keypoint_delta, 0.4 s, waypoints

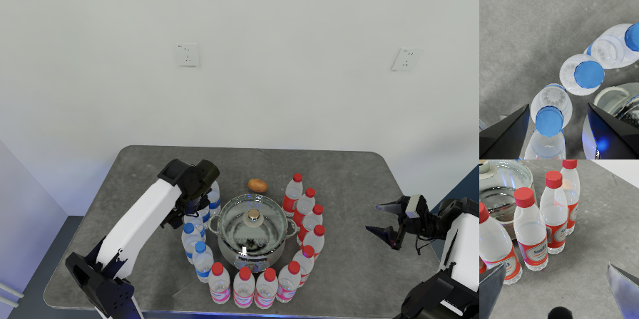R 406 634 388, -66 55 52, 63 1 78, 87. L -151 636 395, -22 95 23, 72 0 69, 50. Camera 890, 1 71 70, 100 -1 0

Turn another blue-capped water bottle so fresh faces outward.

R500500500497500497503500504 L501508549494498508496500493
